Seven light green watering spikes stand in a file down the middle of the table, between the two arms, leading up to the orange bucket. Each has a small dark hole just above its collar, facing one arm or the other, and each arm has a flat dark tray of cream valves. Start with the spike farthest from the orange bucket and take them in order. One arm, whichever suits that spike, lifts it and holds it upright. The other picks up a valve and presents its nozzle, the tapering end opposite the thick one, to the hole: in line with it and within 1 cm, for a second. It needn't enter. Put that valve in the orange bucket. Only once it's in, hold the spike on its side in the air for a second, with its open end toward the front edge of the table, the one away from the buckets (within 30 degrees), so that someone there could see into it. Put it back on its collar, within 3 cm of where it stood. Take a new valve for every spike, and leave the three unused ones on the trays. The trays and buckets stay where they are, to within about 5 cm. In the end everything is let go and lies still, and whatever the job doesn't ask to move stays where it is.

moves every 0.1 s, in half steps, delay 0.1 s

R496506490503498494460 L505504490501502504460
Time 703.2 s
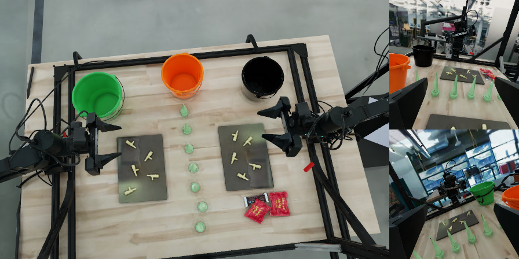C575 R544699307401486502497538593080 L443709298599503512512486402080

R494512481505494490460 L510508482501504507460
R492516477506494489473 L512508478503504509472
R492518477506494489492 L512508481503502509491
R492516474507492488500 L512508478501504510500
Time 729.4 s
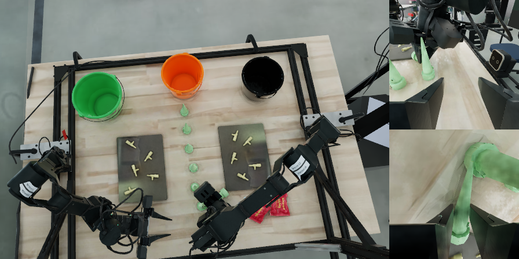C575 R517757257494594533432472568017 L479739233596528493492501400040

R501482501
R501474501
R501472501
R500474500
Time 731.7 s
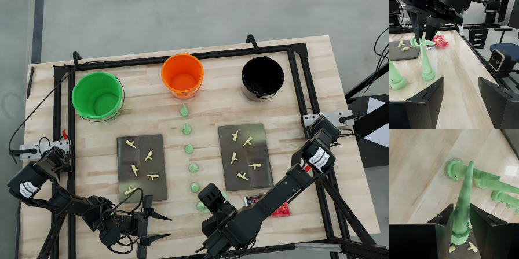C575 R514743252466590528443457570017 L479739233596528493492501400040

R488500481489504538490
R487500480489506538490
R487500480487506536490
R485500481486506538490
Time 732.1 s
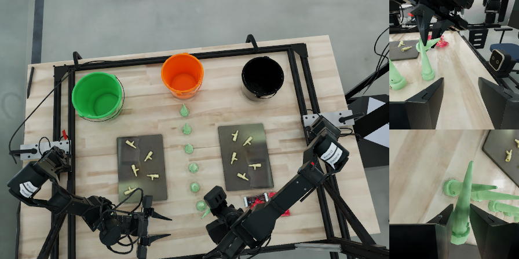C575 R511743248444580522457449575017 L479739233596528493492501400040

R487500480485506536490
R486498483485508536490
R488498481483508535490
R488498481480508535490
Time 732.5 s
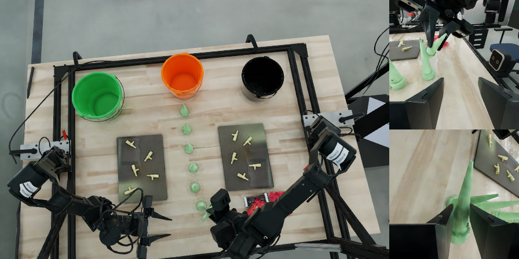C575 R507743244426565518474448582017 L479739233596528493492501400040

R486498483480510535490
R488498481481510532490
R492500488488506519490
R493500490488506517490
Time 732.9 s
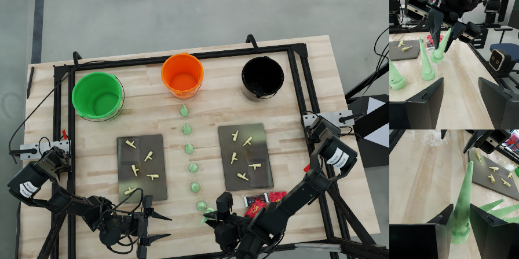C575 R505743240415551514488455589017 L479739233596528493492501400040

R492500488487506521490
R492500488487506521490
R493498490487506518490
R495500491487506515490
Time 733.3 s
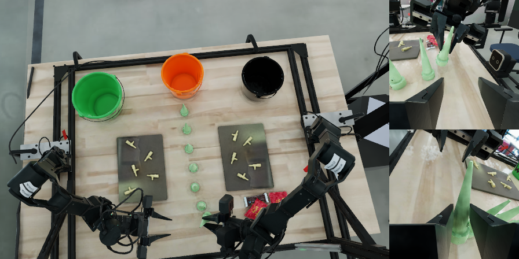C575 R503743238410541514497462592017 L479739233596528493492501400040

R493500493487506515490
R495500491488506514490
R496500493490506512490
R495498491490504512490
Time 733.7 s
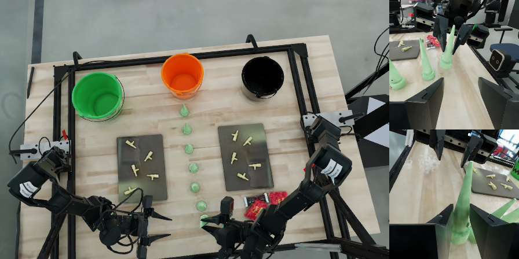C575 R502743237407533515504469595017 L479739233596528493492501400040

R495498491490504512490
R495500491490506512490
R496500493490506510490
R496500493490504510490
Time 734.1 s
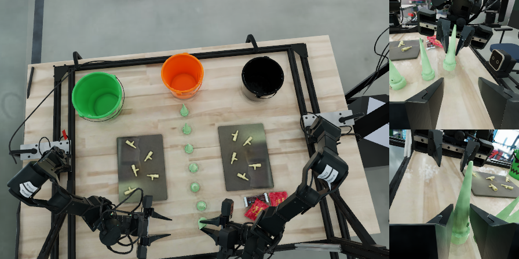C575 R501743235405526516510477597017 L479739233596528493492501400040

R496500493488504511490
R496500493487504512490
R495498491487506512490
R495498494490504510490
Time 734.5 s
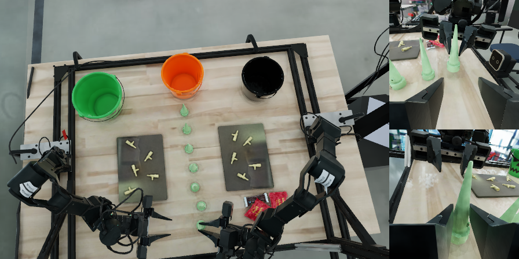C575 R499743233404520517514486598017 L479739233596528493492501400040

R499498496494502505490
hold
hold
hold
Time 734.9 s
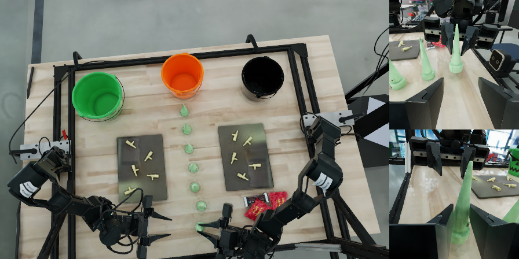C575 R499742233403518517515488598017 L479739233596528493492501400040

hold
R500508500500502500490 L506502500500498500500
R499516501497504500490 L513506499
R500518500 L514506498500496500500
R500518500 L514506500
R500516500 L514506500500496500500
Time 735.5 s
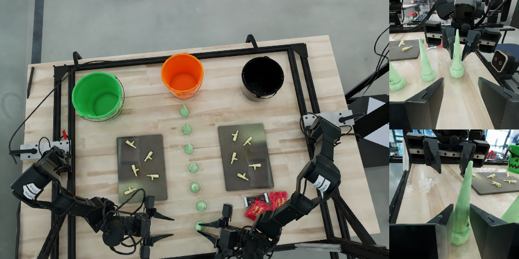C575 R499746233404518519517490598017 L482740233596528495494501400040

R501514499 L514506498
R501510499 L514506498500496500500
R500506500 L516508499
L516506499500496500500
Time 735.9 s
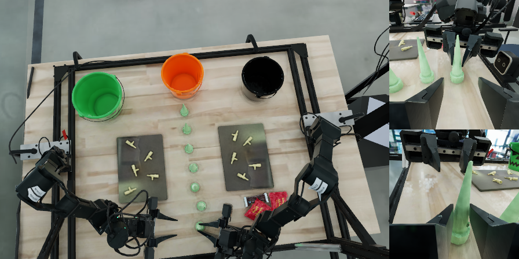C575 R499748233404518519517490598017 L485741232596528497497501400040

L516508499500496500500
R500500500499502501524 L514506498500496500500
R500502500500502500524 L514506498500496500500
R500500500500500500520 L516506499
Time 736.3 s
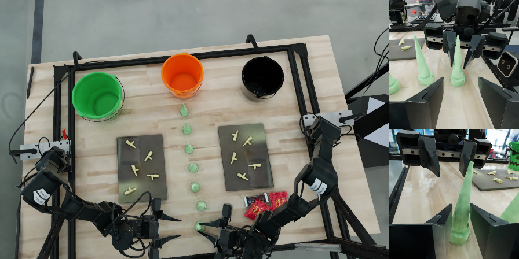C575 R499748233404518520518490598036 L488742232596528500499501400040

L516506499499496499500
R507498499 L513506499
R514496498 L508504500
R514498498 L507504499500498500500
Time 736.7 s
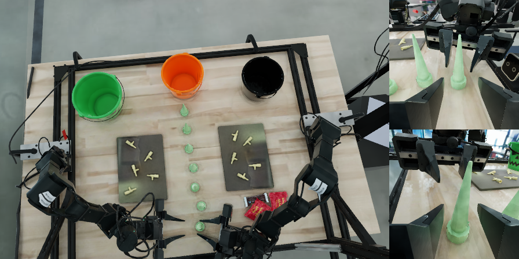C575 R501748233404518519517489598039 L490743232596527501501500400040

R511496498 L507504499
R513496499 L506502500
R511498500 L504502499500498500500
R508498500 L504502499
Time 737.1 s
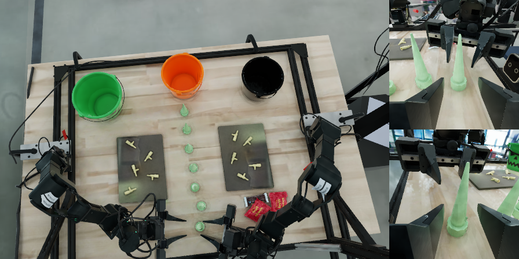C575 R503747233404518519517489598039 L492744232596527503503500400040

R510498499 L506504500
R511498500 L506504500
R508498500 L506502500
R507498502 L504502499500498500500
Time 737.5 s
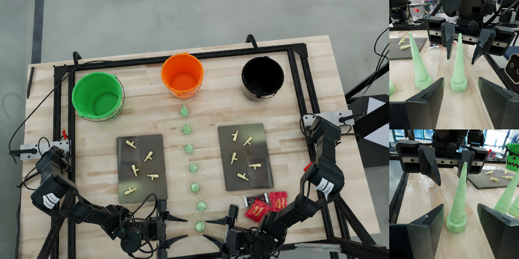C575 R505747232404518519517489598039 L493744232596527503503500400040

R508498503 L504502499
R510500505 L504502499
R508500503 L506502500
R508500503 L504500499500498500500
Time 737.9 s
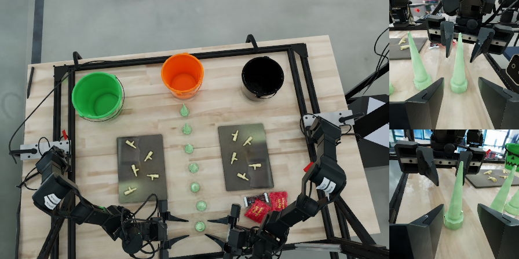C575 R506747233404518519517489598039 L493745232596527504504500400040

R510498505 L504502499
R506498503 L503502500
hold
hold
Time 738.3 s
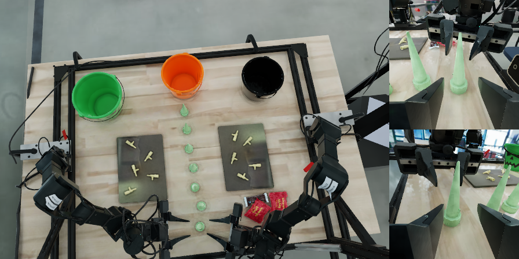C575 R508746234404518519517489598039 L494745232596527505505501400040

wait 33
R501498501500500497500
R504492507500498494500
R507484516499494490500
R509476524499490484500
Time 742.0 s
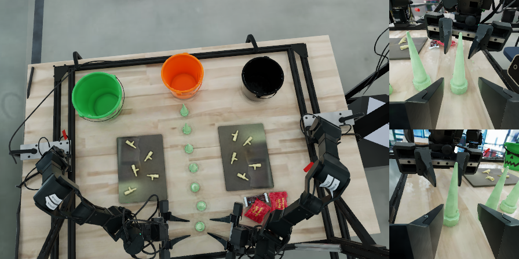C575 R508745235404521518516489598040 L494745232596527505505501400040

R516474534499490482500
R525474548498490477500
R536478559498488472500
R549486570497490467500
